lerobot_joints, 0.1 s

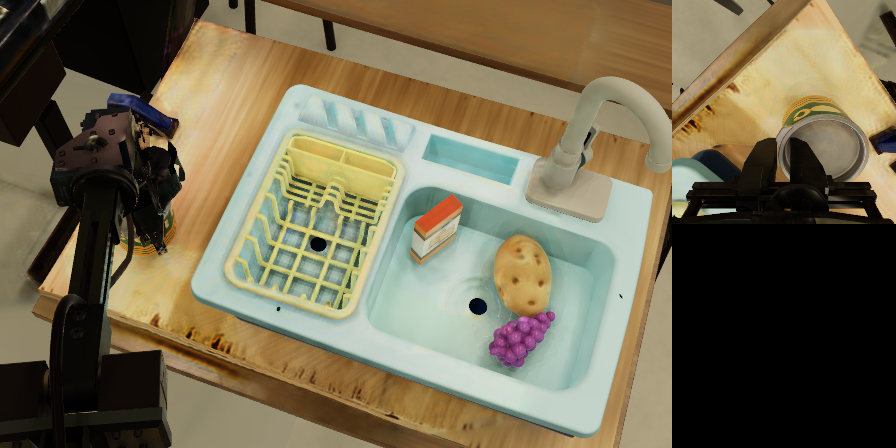R joints 29 12 5 0 71 67, 306 164 63, 0 1 -100, 62 78 0, 10. Camera 20 -152 798, 43 18 -89, 38 -92 0
{"j1.pos": 28.9, "j2.pos": 11.6, "j3.pos": 5.1, "j4.pos": -0.5, "j5.pos": 70.7, "j6.pos": 66.7, "grip.pos": 20}

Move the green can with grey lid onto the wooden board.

{"j1.pos": 29.7, "j2.pos": 13.4, "j3.pos": 7.9, "j4.pos": -1.0, "j5.pos": 65.7, "j6.pos": 67.9, "grip.pos": 0}
